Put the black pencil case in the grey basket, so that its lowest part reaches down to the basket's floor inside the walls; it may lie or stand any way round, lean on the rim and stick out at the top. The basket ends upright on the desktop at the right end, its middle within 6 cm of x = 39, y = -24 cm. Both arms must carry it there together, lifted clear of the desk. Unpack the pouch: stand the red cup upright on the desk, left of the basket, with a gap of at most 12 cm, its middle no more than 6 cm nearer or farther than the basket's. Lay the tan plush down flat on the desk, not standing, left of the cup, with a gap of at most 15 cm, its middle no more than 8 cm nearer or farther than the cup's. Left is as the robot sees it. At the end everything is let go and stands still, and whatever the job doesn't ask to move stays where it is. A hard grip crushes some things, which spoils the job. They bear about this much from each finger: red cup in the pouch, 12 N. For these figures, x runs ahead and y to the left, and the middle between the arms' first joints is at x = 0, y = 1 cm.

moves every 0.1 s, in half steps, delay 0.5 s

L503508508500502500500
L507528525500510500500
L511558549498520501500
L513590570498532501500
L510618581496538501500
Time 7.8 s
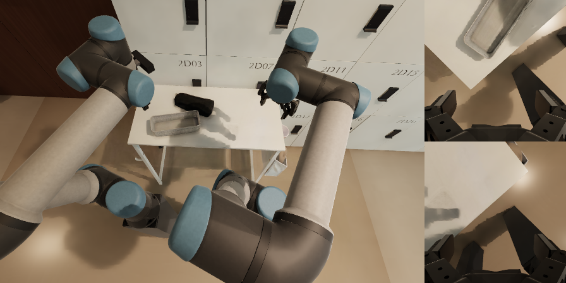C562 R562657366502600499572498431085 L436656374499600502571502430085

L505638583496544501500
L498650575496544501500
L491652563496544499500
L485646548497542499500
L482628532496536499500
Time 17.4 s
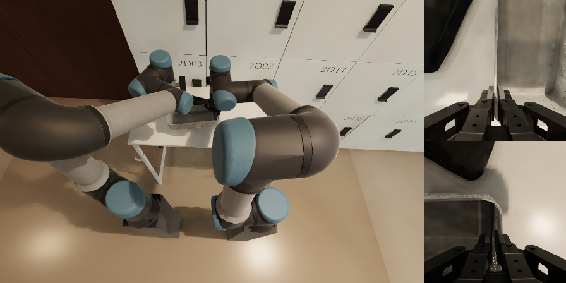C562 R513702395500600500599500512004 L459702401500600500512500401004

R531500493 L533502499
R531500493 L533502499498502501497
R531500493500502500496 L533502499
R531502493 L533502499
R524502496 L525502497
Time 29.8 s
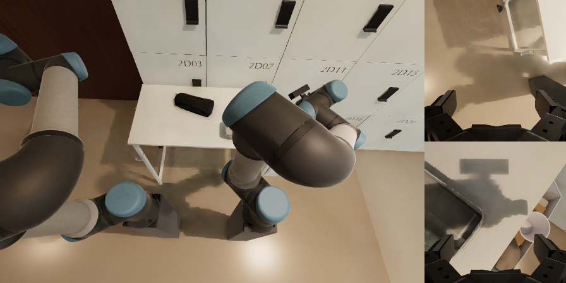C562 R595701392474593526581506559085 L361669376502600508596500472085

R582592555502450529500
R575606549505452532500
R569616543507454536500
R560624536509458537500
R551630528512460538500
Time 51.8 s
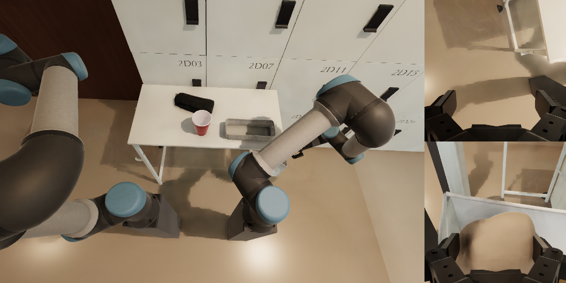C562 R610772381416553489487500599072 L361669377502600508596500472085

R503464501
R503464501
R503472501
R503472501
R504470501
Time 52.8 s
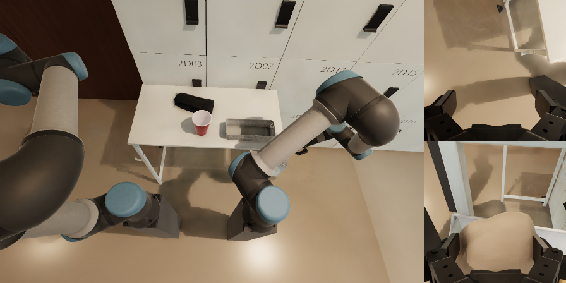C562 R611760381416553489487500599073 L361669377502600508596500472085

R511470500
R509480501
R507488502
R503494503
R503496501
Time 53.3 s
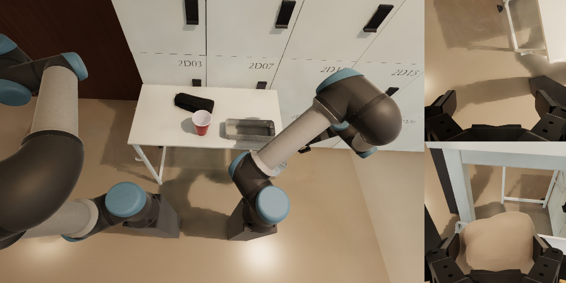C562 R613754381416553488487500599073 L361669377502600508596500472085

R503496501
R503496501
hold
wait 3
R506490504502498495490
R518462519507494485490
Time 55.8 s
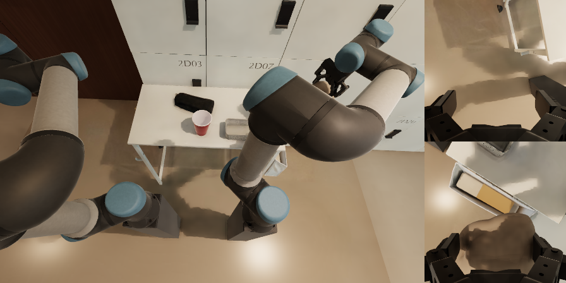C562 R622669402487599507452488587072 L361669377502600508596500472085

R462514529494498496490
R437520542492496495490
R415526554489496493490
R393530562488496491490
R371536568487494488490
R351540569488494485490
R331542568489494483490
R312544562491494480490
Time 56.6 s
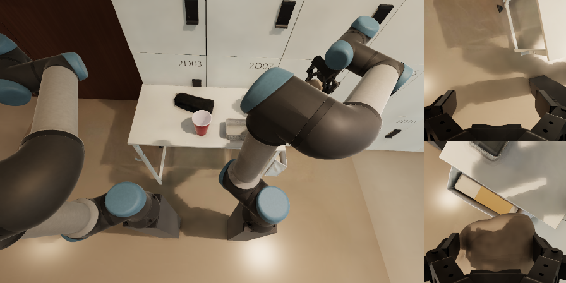C562 R614671408490599503451492587072 L361669377502600508596500472085

R294546553494492477490
R278550540497492475490
R267550525501490474490
R258550507505490473490
R253548487509490473490
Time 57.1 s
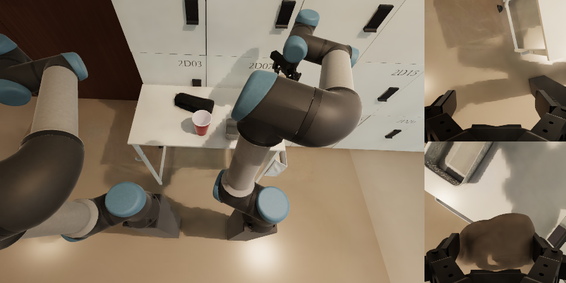C562 R581679422501600494447506585072 L361669377502600508596500472085

R254546466515490476490
R258546447518490479490
R265544432520490480490
R276542417522490484490
R293540405523490487490
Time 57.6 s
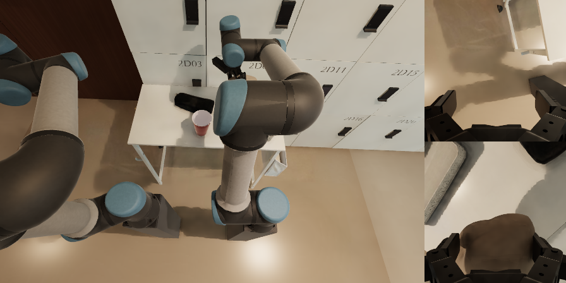C562 R529689428521598495443517581072 L361669377502600508596500472085

R314538397524490489490
R335534396523490492490
R357530399521490494490
R379526408518492498490
R406522421516494498490
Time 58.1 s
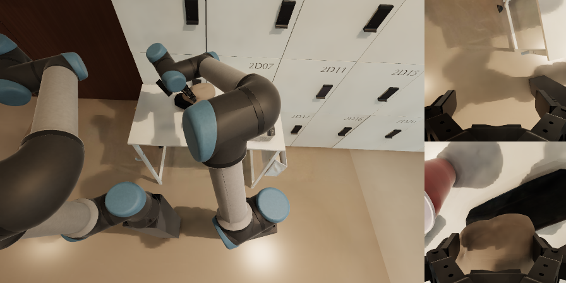C562 R475698414536593512440514579072 L361669377502600508596500472085

R434516441511496500490
R461512463506496500490
R482508485
R495506498
R498504501
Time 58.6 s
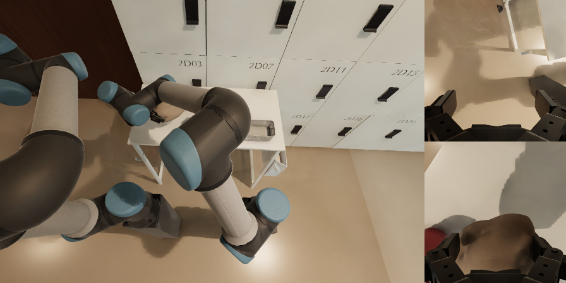C562 R441704391539587530434503575072 L361669377502600508596500472085

R500504500
R500504500
hold
hold
R500512500
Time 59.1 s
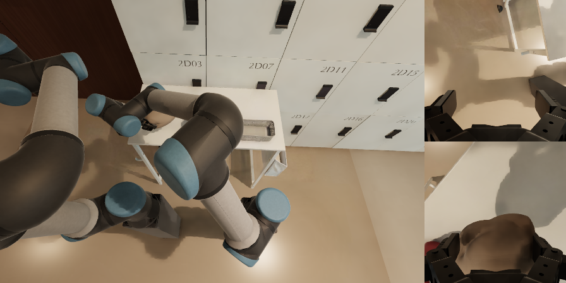C562 R434706385538586534433500574072 L361669377502600508596500472085

R500520500
R500530500
R502532499
R502536499
R502536499
R502536499
R502536499
R502536499
R502524499
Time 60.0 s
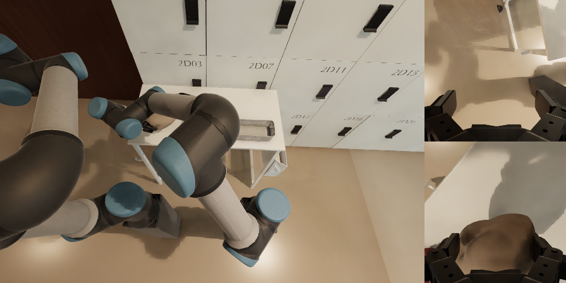C562 R434711385538586534433500574072 L361669377502600508596500472085

R502524499
R504524499
R504532499
R504528499
R502526499
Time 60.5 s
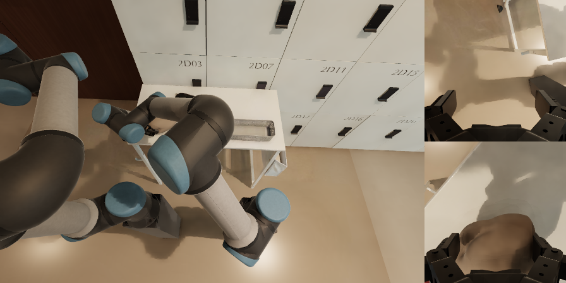C562 R434718385538586534433500574072 L361669377502600508596500472085

R502524499
R501514497500500500514
R501506497500500500513
R501500497500500500513
R499498498500500500509
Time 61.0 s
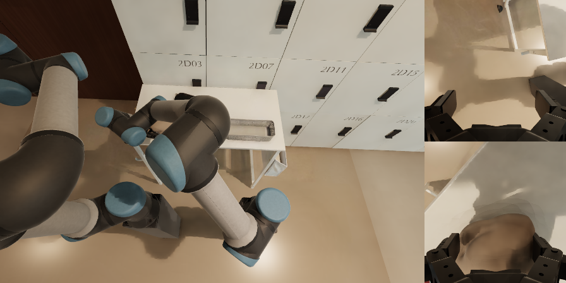C562 R434724385538586534433500574072 L361669377502600508596500472085

R499496498
R499494496
R495486493
R490478491
R488470490
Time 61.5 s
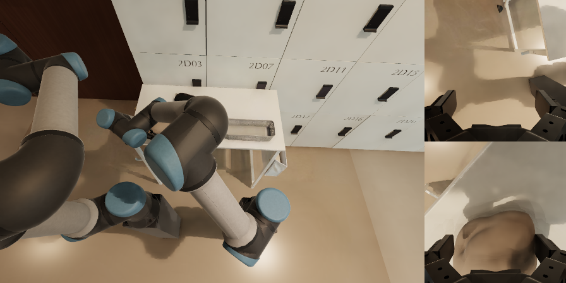C562 R434726385538586534433500574085 L361669377502600508596500472085

R486466490
R486464490
R488470491
R491470493
R491470493
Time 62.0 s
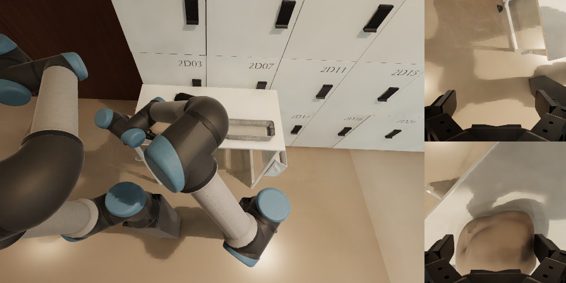C562 R433724384538586534433501574085 L361669377502600508596500472085

R492464495
R492462496
R494460496
R494466496
R497468497
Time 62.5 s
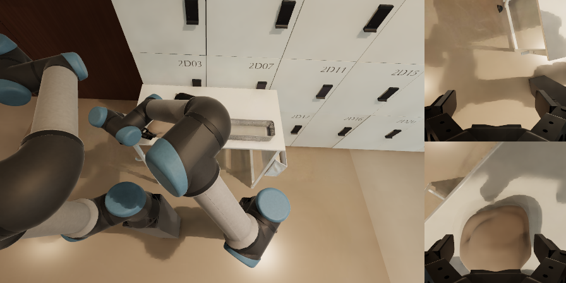C562 R431718382539586534433501574085 L361669377502600508596500472085

R496468499
R496476499
R497486499
R499494498
R499494498
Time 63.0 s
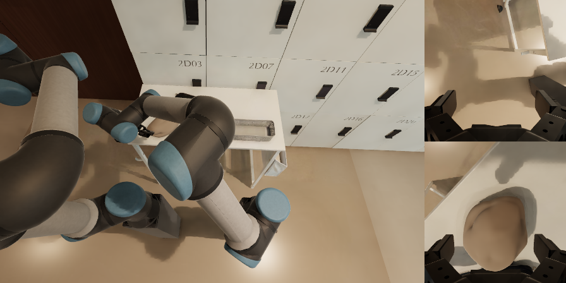C562 R430712381539586534433501574085 L361669377502600508596500472085

R497496499
R497496499
R500496500
hold
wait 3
R518496519499508504500
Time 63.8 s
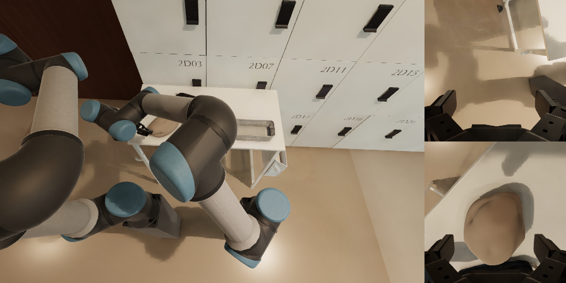C562 R429708381538586534433500574085 L361669377502600508596500472085

R562486565495530515500
R621470618491556529500
R671458649490576538500
R689452646493580541500
R673454620494572536500
R622466577497548527500
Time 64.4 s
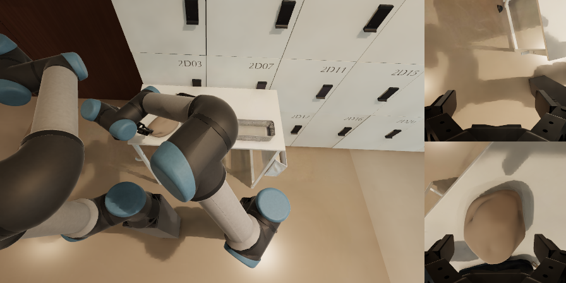C562 R431708383538587533435499576085 L361669377502600508596500472085

R559484534498522513500
R515498507501506502500
hold
hold
hold
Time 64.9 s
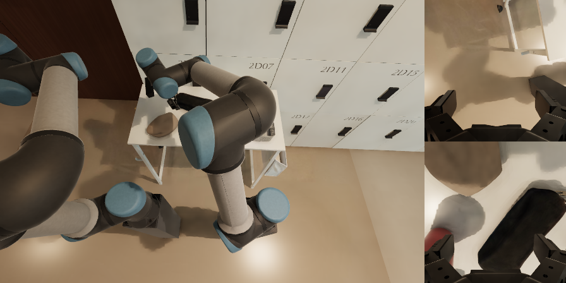C562 R467698412523597510485493599085 L361669377502600508596500472085

R522526520498514507500
R569578562494548525500
R615620594492578541500
R612610585491574539500
R562558543495540521500
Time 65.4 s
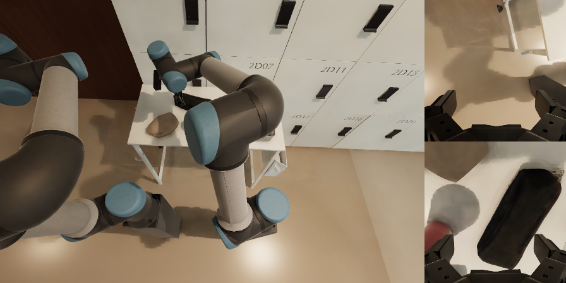C562 R471697414521597509491493599085 L361669377502600508596500472085

R517518511498510505500
R499506498
R500506500
R500504500
R500504500
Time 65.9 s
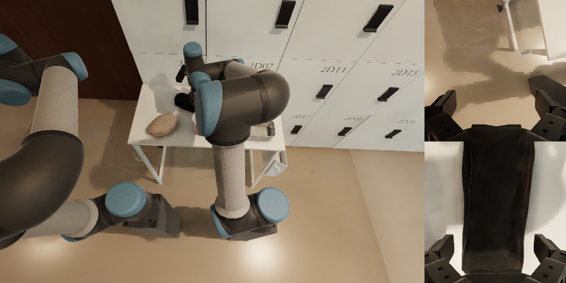C562 R488714428501600500531499595085 L361669377502600508596500472085

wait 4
R497510499
R497520497500502500500
R497528497
R497532499
R497534499
R497530499
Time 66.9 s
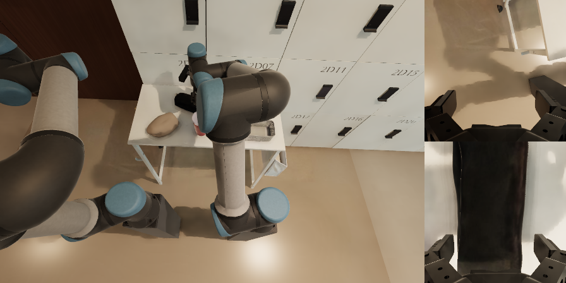C562 R489715429500600500533500594085 L361669377502600508596500472085

R499526498
R499524498
R499524498
R499522498
R501520497
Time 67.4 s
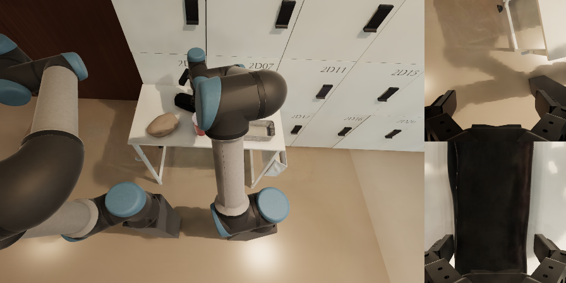C562 R489721429500600500534500594085 L361669377502600508596500472085

R501520497
R501514497
R501508497
R501502497500502500494
R501500497500502500494
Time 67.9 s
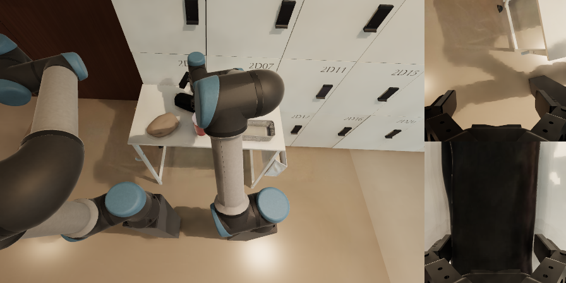C562 R488726429500600500534500594085 L361669377502600508596500472085

R499496498500502500483
R500492500500500500488
R500490500500500500470
R500488500500500500471
R501484502500500500460
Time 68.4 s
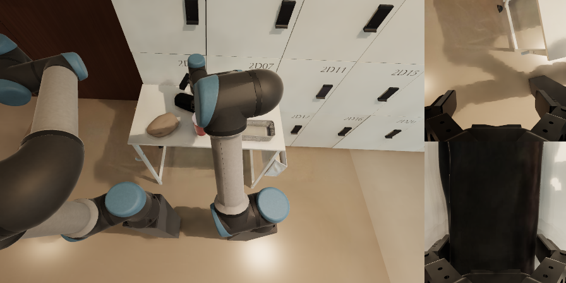C562 R488728429500600500534500594082 L361669377502600508596500472085

R499478504502500499460
R499470504503500501460
R499462504
R499456504
R499456504
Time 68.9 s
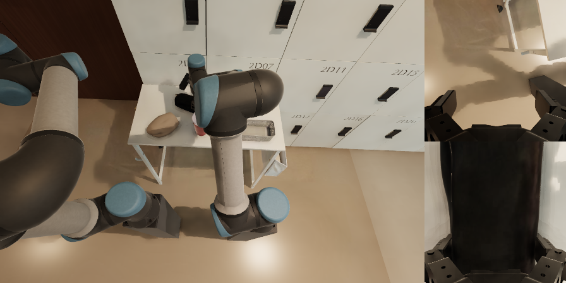C562 R488728428500600499535501594078 L361669377502600508596500472085

R499456504
R499464504
R499476504
R499486504
R499488504
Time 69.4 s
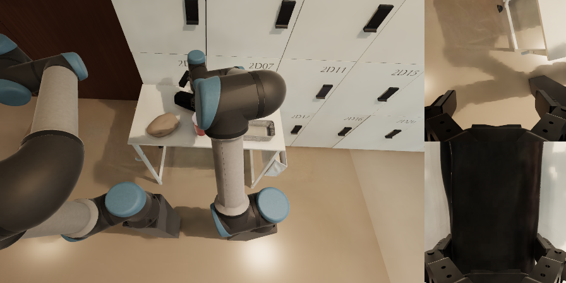C562 R489722428500600499535501594077 L361669377502600508596500472085

R499488504
R499490504
R499492504
R499496503
hold
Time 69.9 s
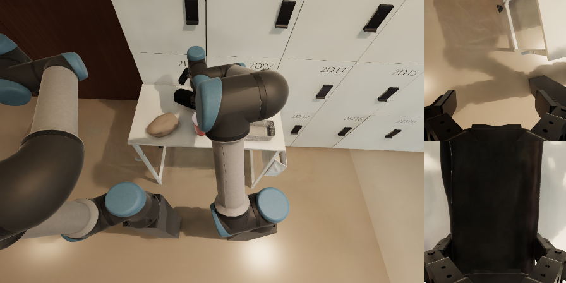C562 R489719428500600499535501594077 L361669377502600508596500472085

hold
hold
R510498498499500496490
R538492495495500491490
R580484486488500485490
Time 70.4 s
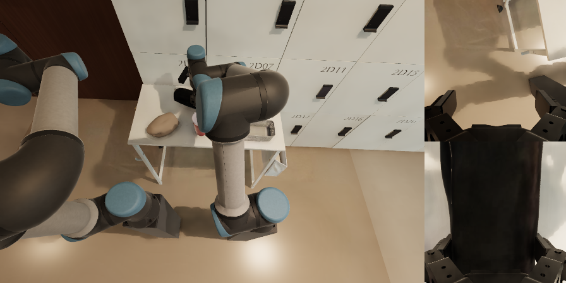C562 R488717428500600500535500594077 L361669377502600508596500472085

R620472473480500480490
R651460460474500475490
R673448444466498472490
R685438429463496473490
R686428414458494473490
R680418405458494477490
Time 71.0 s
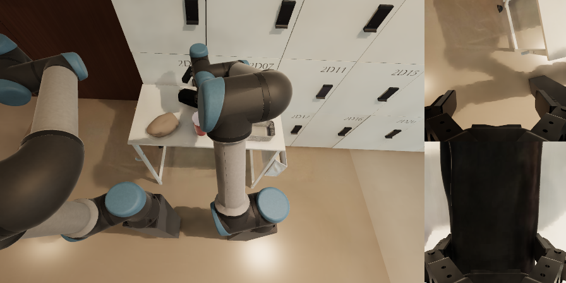C562 R497715427506600495535503594077 L361669377502600508596500472085

R668414399456494480490
R649414399456494484490
R627420403459492487490
R602428416465494491490
R574444435473494497490
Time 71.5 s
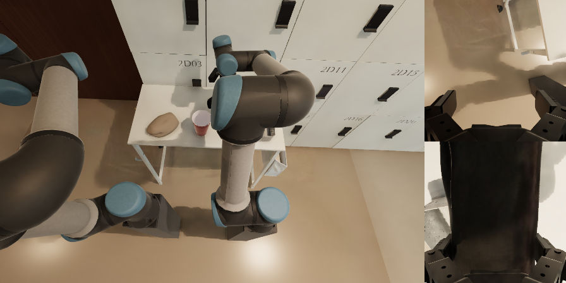C562 R537702412527591469535521591077 L361669377502600508596500472085

R545466460482498498490
R519486482492498501490
R505498496
hold
hold
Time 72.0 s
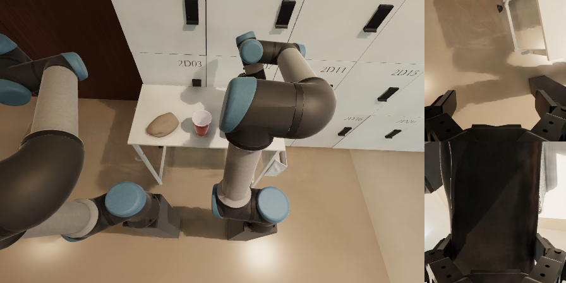C562 R567683391538574444534545583077 L361669377502600508596500472085

hold
R502510499
R501520497
R501530497
R500534500
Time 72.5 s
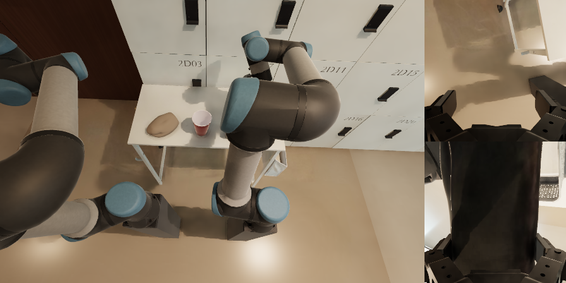C562 R571680387538571441533549581077 L361669377502600508596500472085

R500536500
R500536500
R499536498
R500538500
R499538498
R499526498
R499524498
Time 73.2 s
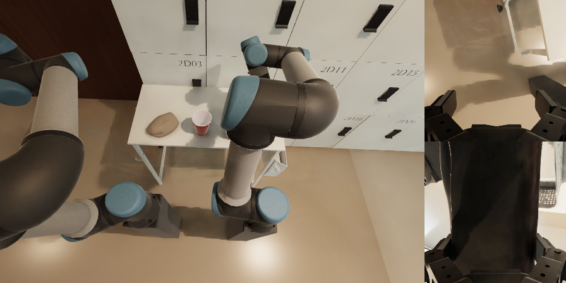C562 R571686387538571441533549581077 L361669377502600508596500472085

R500528500
R500536500
R499536498
R499536498
R499538498
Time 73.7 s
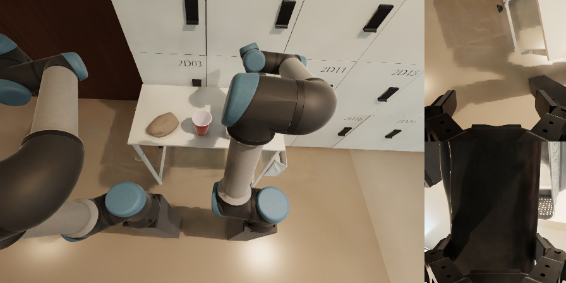C562 R571693387538571441533549581077 L361669377502600508596500472085

R500538500
R499526498
R499524498
R499524498
R499528498
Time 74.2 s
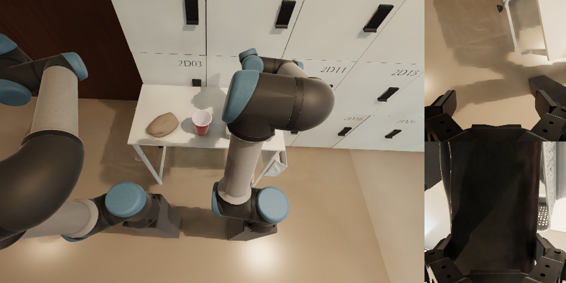C562 R571700387538571441533549581077 L361669377502600508596500472085

R499524498
R499522498
R500522500
R500514500499500498514
R498508501499500498508
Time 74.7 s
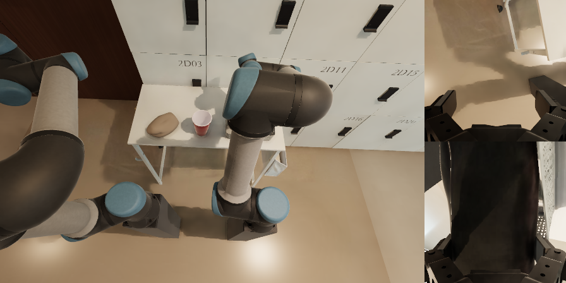C562 R571706387538571441533549581077 L361669377502600508596500472085

R497502499500500500508
R496500501498500501506
hold
R497498503
R495492508
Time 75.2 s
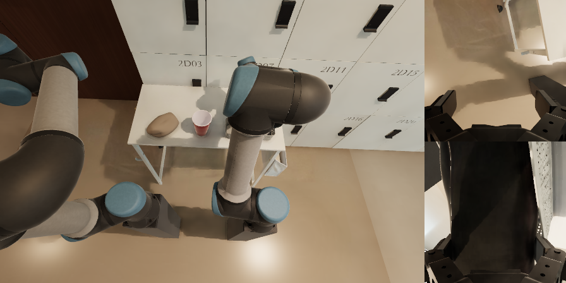C562 R571709387539571441533549581078 L361669377502600508596500472085

R490486514
R487482517
R486480516
R490478512
R491476512
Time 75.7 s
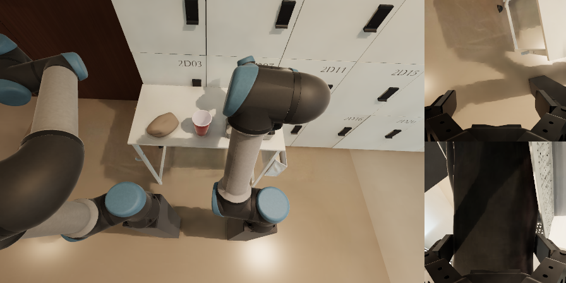C562 R571709388539570440533549580084 L361669377502600508596500472085

R493472509
R494468506
R495466504
R495472504
R495474504
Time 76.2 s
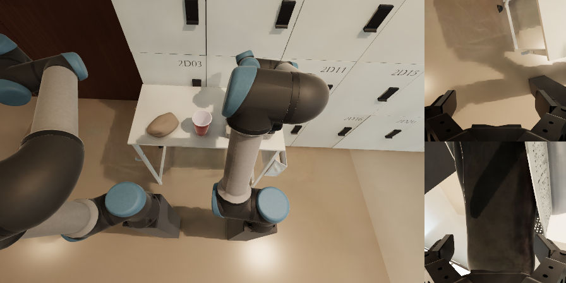C562 R569704391539570440533550580084 L361669377502600508596500472085

R495474504
R496482501
R496492501
hold
hold
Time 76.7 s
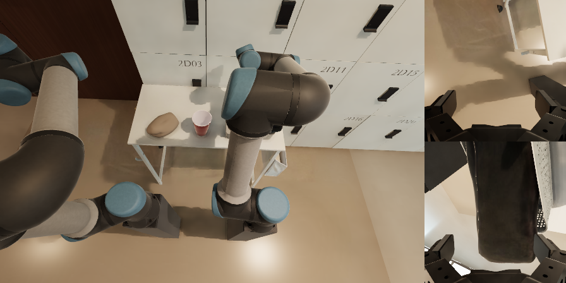C562 R568697392539570440533550580084 L361669377502600508596500472085

hold
hold
hold
hold
hold
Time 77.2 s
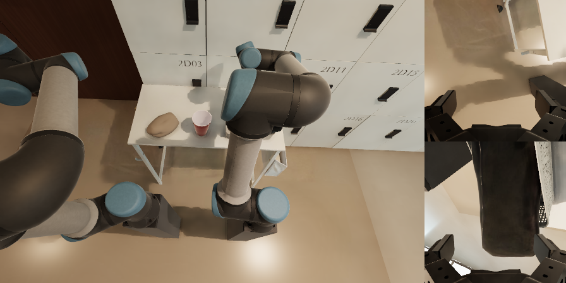C562 R568695392539570440533550580084 L361669377502600508596500472085

hold
hold
hold
hold
hold
